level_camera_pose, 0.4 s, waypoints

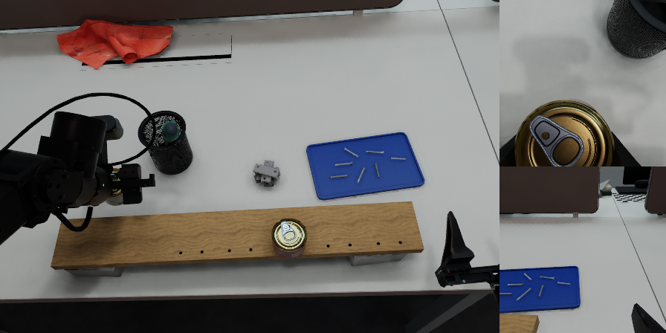R 282 535 238, -8 7 99, 100 3 8, 88. L -266 594 337, -4 88 47, 100 2 5, 53. Camera 691, -6 85 53, 100 7 0
R571634310492507599600503508088 L434648334496588547600502505053

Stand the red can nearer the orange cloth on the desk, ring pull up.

L425655343499588548600500502041
